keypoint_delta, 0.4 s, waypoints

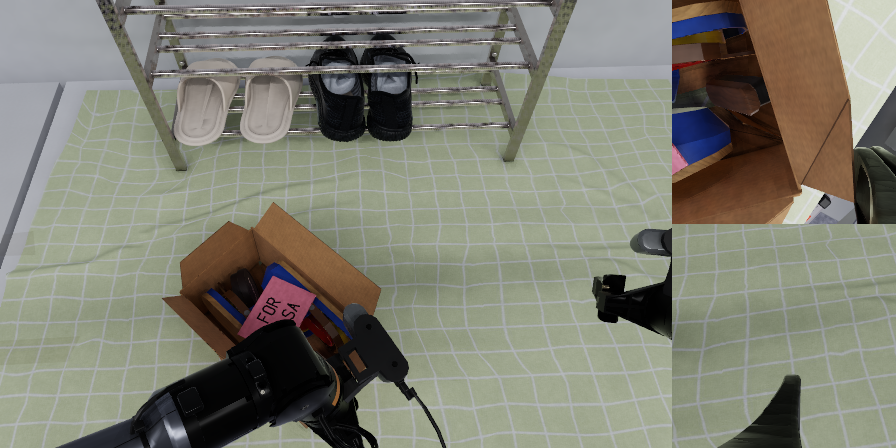R 366 567 272, 7 76 65, 100 -1 -10, 80. L 1 619 143, 18 98 10, 53 -1 -85, 0. Camera 777, 0 84 54, 100 0 0

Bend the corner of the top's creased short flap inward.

R500500500504501500495500501 L470490530499501507494501503
